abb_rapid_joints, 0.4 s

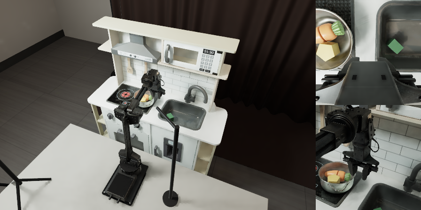R joints 0 3 -8 -1 86 2, 334 0 109, 16 -1 -99, -3 -100 1, 25. Camera -436 -312 818, 68 27 -68, 37 -93 0
MoveAbsJ [0.4,3.3,-8.4,-0.8,85.7,2.2], vmax, fine, tool0;
g_MoveTo 25.2;

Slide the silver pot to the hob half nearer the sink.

MoveAbsJ [-1.2,0.7,-5.8,-0.5,86.3,0.6], vmax, fine, tool0;
g_MoveTo 25.8;
